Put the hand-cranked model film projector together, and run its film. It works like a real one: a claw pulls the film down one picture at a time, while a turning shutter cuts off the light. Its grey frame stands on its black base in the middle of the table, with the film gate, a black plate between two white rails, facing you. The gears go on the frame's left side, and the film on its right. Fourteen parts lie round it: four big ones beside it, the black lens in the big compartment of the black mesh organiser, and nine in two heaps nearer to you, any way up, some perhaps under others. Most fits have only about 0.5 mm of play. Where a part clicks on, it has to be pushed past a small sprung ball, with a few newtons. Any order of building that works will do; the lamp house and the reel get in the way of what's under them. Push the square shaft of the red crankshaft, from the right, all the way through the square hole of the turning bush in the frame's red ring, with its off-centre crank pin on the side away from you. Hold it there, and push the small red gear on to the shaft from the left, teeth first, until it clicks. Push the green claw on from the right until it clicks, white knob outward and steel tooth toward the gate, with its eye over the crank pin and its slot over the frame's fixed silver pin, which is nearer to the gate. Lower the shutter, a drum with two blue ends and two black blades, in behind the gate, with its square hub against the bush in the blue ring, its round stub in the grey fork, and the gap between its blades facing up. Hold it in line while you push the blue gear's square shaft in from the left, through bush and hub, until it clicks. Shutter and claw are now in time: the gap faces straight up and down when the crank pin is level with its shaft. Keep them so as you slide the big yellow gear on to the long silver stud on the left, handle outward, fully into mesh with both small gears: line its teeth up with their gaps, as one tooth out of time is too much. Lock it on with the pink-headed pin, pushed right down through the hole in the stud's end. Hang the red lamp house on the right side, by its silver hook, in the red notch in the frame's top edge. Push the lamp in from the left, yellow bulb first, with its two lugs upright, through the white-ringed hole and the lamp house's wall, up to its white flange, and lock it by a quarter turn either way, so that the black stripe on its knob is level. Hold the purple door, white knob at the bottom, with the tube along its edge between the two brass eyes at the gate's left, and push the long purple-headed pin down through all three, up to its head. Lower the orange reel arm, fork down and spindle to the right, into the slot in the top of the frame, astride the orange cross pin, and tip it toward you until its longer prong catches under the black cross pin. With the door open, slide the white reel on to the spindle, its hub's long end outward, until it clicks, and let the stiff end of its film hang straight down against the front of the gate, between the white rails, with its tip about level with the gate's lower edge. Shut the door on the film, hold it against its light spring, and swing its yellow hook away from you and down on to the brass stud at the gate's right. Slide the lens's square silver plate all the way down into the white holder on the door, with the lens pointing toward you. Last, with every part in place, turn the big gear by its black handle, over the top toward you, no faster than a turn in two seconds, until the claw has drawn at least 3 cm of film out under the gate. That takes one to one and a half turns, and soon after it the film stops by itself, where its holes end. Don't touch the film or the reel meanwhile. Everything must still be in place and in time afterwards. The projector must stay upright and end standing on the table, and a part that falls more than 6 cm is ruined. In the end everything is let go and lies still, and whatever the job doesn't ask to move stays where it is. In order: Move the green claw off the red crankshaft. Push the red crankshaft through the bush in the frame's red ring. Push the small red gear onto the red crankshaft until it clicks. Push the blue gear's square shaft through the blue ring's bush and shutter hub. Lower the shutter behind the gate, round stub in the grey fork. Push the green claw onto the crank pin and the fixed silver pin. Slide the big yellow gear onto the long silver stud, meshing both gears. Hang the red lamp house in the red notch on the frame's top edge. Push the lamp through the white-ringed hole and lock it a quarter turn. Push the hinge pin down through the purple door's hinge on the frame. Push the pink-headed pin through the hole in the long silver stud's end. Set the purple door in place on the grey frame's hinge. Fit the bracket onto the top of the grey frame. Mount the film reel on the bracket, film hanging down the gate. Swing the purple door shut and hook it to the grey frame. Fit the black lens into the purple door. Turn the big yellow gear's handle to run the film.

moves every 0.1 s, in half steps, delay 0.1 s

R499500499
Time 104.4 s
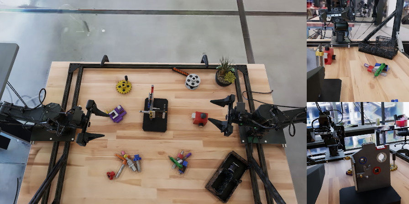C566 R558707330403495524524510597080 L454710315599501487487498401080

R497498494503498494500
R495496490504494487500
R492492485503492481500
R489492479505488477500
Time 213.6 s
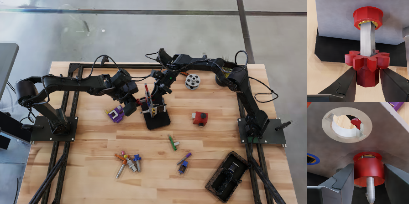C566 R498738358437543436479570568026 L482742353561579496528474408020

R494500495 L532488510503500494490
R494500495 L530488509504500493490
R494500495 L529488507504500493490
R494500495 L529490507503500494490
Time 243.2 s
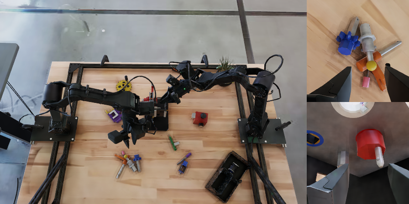C566 R509739354418544463504568573035 L477737299501577437423460451029

L521524492508522497500
L517522496507518498500
L514518497504516498500
L510514498501512499500
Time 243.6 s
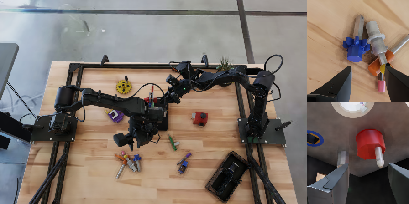C566 R509739354418544463504568573035 L481742297493580441415464461029

L508512500504510498500
L508510500504506498500
L508508500501506499500
L506508500501508499500
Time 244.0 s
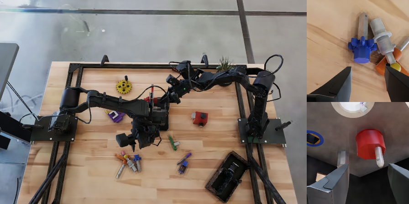C566 R509739354418544463504568573035 L482744297490581443413465466029

L506508500503508500500
L506508500
L504504501
hold
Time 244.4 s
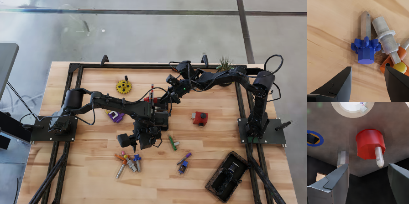C566 R509739354418544463504568573035 L483746297488582444411465469029

hold
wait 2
R507496504
R533494509500498497500
R567488513501498496500
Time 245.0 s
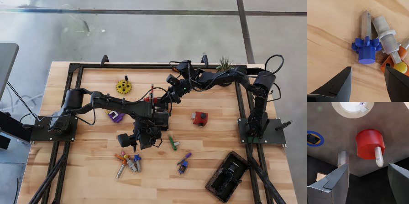C566 R511738355418544463504568573035 L483746297488582444411465469029

R597482510503498494500
R614478507
R616476498
R610478487
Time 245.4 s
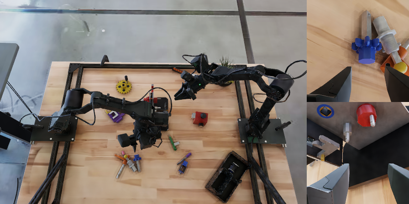C566 R532733356419546463505567574035 L483746297488582444411465469029

R595480479497502503500
R573484480
R543492485
R517498494
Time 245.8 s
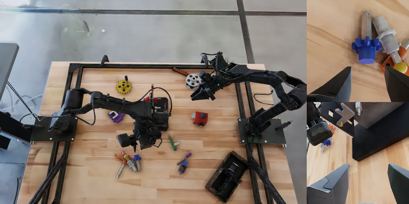C566 R547729353418544463504568573035 L483746297488582444411466469029

R504500496
hold
hold
hold
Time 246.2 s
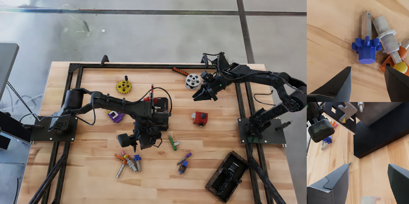C566 R547729353418544463504568573035 L483746297488582444411466469029

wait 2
R497500497496500499500
R494502492491502492500
R490502488488502486500
R488502484485502484500
R487502482485504481500
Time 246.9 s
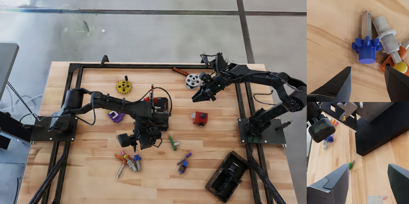C566 R546729350421547460510573568035 L483746297488582444411466469029

R483504477482504475500
R483504474480506471500
R482502470479508470500
R483502465479508467500
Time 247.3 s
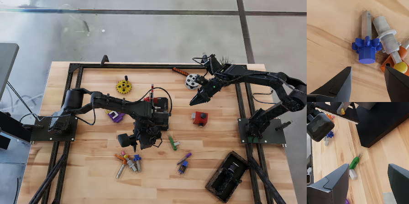C566 R543730345430556456526578557035 L483746297488582444411466469029

R483502462479510464500
R484502458480512460500
R485500454483514460500
R490498452484516458500
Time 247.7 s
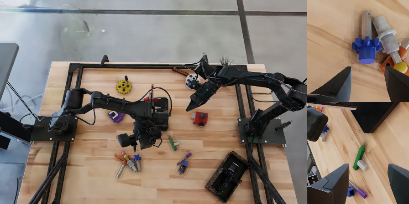C566 R540730336443567453551574544035 L483746297488582444411465469029

R491498451487518458500
R494496451488518457500
R498496449493520458500
R502492450495522458500
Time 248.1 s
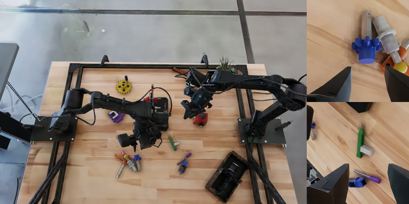C566 R539730328457577454573560533035 L483746297488582444411465469029

R504492449498524460500
R506490452501526463500
R508490453506524464500
R511488456507526466500
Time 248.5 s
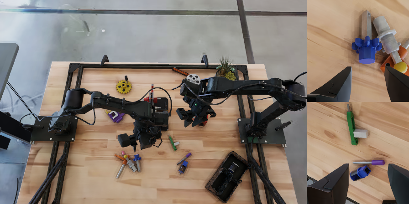C566 R540728316475589461592534517035 L483746297488582444411465469029

R512484457510526471500
R514484461513526474500
R514482464513526477500
R516484465513526480500
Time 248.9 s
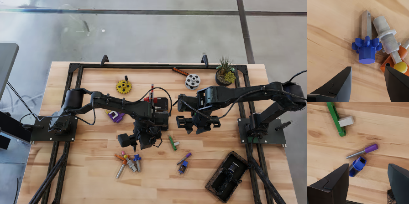C566 R543725308487595472599515503035 L483746297488582444411466469029

R516482468515524484500
R516482474515522487500
R516482477514520491500
R513484480512520492500
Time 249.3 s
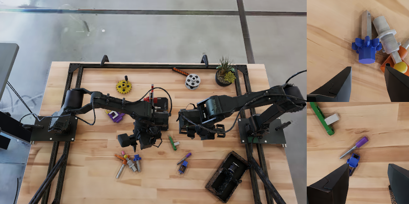C566 R546722303492598483599506491035 L483746297488582444411466469029

R512484481513518495500
R511486483511516497500
R511488488508512497500
R507490490507510498500
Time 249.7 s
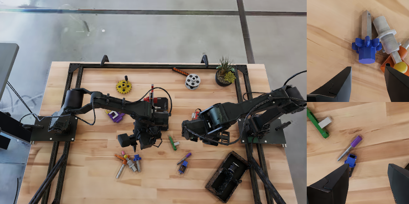C566 R548719299494599492598504480035 L483746297488582444411466469029

R505492494506508500500
R501496496
hold
hold
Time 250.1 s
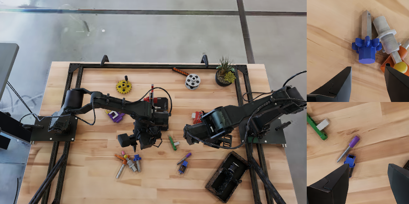C566 R549717298494600495597504476035 L483746297488582444411466469029

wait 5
R496504496503502497500
R480516484508508494500
R463534469515516492500
R450554454521524492500
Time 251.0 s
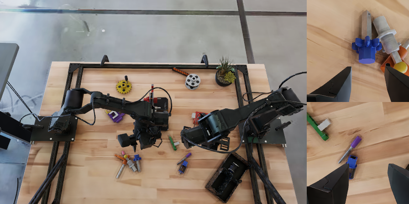C566 R546721295497600501596503472035 L483746297488582444411466469029

R445568441527526495500
R448580433528526499500
R455584431528524502500
R466582436526522505500
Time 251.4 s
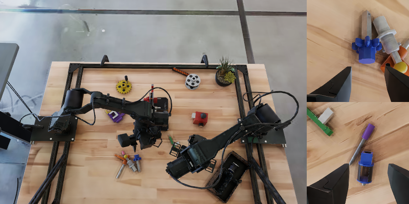C566 R537734284501598519591507458035 L483746297488582444411466469029

R478568447521516506500
R489544468514510505500
R495518487506504503500
R499504499
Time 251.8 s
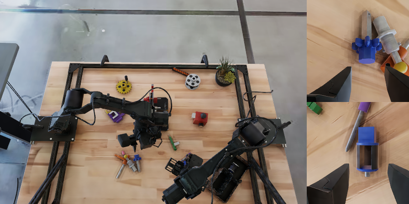C566 R533746275500595532586516452035 L483746297488582444411466469029

hold
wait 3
R499508501499500499508 L498510496500502500507
R501518501499500499508 L497516492497502500507
R502520504499500499505 L495520490497500503505
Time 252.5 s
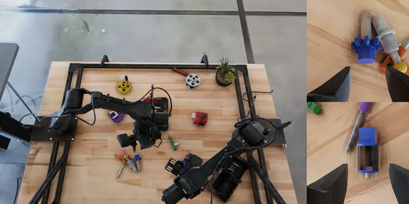C566 R533748276500595532586516451042 L483747296487582444411465470034

R502518504 L498516490
R500512503 L497512494
R501510501 L498510496
R500512500 L498510493
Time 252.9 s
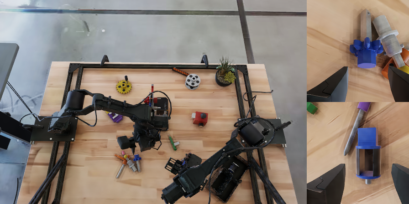C566 R534751277500595532586516451042 L482750295486581443411464470035

R500514503 L497512492499500501500
R499512501497500500500 L497512494
R500512503 L498510496
R500510503 L498510496
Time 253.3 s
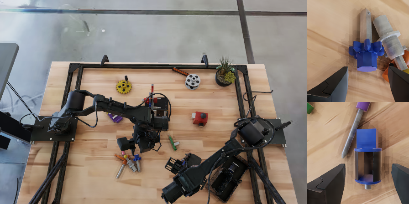C566 R534754277500595530586515451042 L482752294486581443412464470035

R501508501 L498510496
R501508501 L497510494499500501500
R499506501 L498506496
R499508501 L498506496
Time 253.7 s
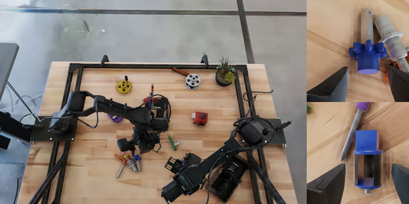C566 R534755278501595531586515451042 L481753293486581443412464470035

R500508503 L498508496
R501510501 L500508494
R500510503 L500510494
R500510503 L500510494
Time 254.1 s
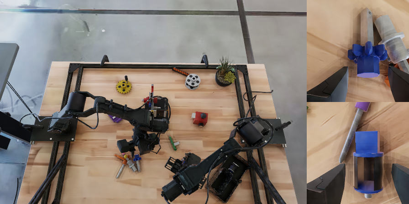C566 R534756278500595530586515451042 L481755292486581443412464470035

R500510503 L497510494
R500506500 L499506499
hold
hold
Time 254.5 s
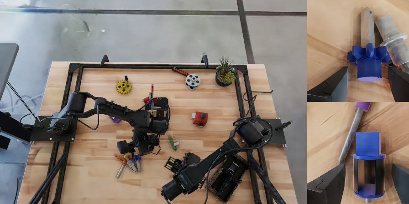C566 R534758278500595530586515451042 L481756291486581443412463470035

hold
hold
R500500500500500500460 L500500500499500501465
R500500500500500500460 L501500499499500501465
R500500500500500500470 L500498500500500500477
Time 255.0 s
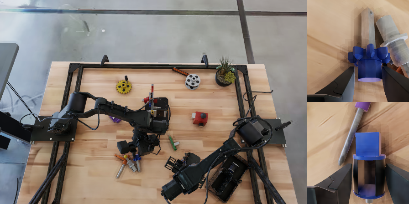C566 R534758278500595530586515451029 L481756291486580442412463470022

R500500500500500500473 L500500500500500500481
R500500500500500500473 L500500500500500500481
R500500500500500500473 L500498500500500500481
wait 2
R500488500 L500488500
R500478500 L500478500
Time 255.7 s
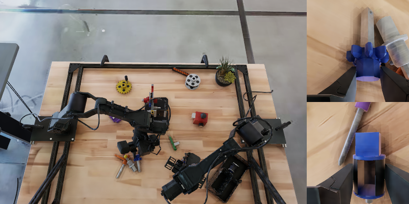C566 R534757278501595530586515451028 L481755291486580442412463471020

R500470500 L500470500
R500468500 L500468500
R500468500 L500468500
R501468501 L500468500
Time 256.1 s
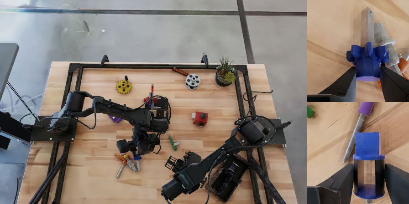C566 R534752278501595530586515451028 L481749291486580442412463471020

R501468501 L500470500
R500468500 L499468501
R500474500 L499476501
R500486500 L500488500
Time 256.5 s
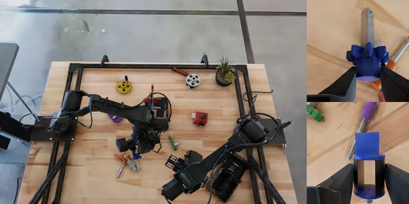C566 R534747278501595530586515451028 L481744291485580442412463470020

R500496500
hold
hold
L500500503503500497490
L500502511507498493490
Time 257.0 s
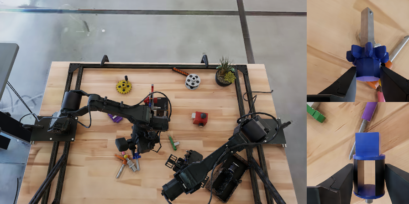C566 R534746278501595530586515451028 L481743291485580442412463470020

L501506523516494488490
L502508537526490481490
L502506548533486473490
L505502559537478469490
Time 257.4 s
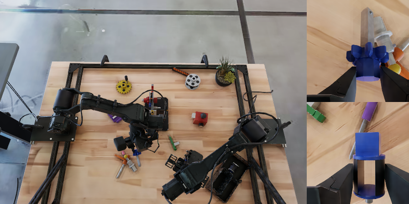C566 R534746278500595530586515451028 L481744296496588453410477463020

L506498568538472464490
L506490576541468459490
L503480582539462454490
L498472588536456452490
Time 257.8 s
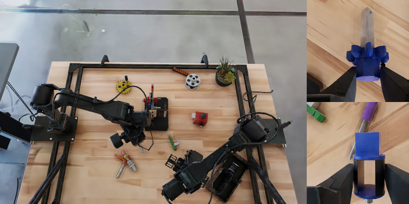C566 R534746278501595530586515451028 L482743312531594485419518444020

L491466590532452451490
L482458587529450448490
L472454583523450448490
L466456578518452448490
